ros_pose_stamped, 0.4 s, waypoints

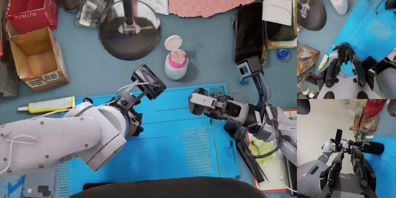R 375 -102 212, 33 93 12, 18 6 -98, 21. L 362 28 143, 34 -27 -90, -74 -67 -8, 15. Camera 189 1 1022, 23 -1 -97, -4 -100 0
right_pose: {position: {x: 0.3747, y: -0.1016, z: 0.2119}, orientation: {x: -0.659, y: 0.064, z: -0.183, w: 0.727}}
right_gripper: {position: 0.0215}
left_pose: {position: {x: 0.3618, y: 0.0275, z: 0.1427}, orientation: {x: 0.887, y: -0.405, z: 0.214, w: 0.054}}
left_gripper: {position: 0.0146}

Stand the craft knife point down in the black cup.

right_pose: {position: {x: 0.3766, y: -0.0944, z: 0.2125}, orientation: {x: -0.659, y: 0.064, z: -0.184, w: 0.727}}
right_gripper: {position: 0.0276}
left_pose: {position: {x: 0.3617, y: 0.0271, z: 0.1494}, orientation: {x: 0.887, y: -0.405, z: 0.214, w: 0.054}}
left_gripper: {position: 0.0145}
